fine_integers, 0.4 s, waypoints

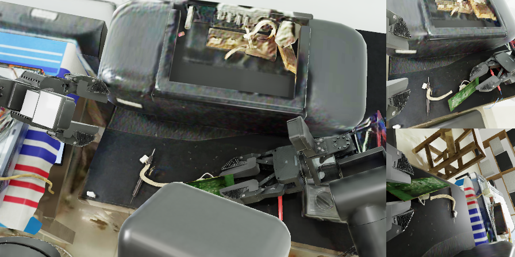R 289 -20 29, -28 89 -37, 93 15 -34, 27. L 331 229 213, 24 -52 -82, -93 14 -35, 46. Camera 42 8 1016, 34 6 -94, 17 -99 0
28858,-1977,2941,-14606,-13602,-5847,2721,33114,22908,21275,17751,-22582,8701,4552

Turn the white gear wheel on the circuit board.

27621,-2821,4447,-14307,-13372,-5977,0,33112,22027,20891,14120,-25282,8254,4482
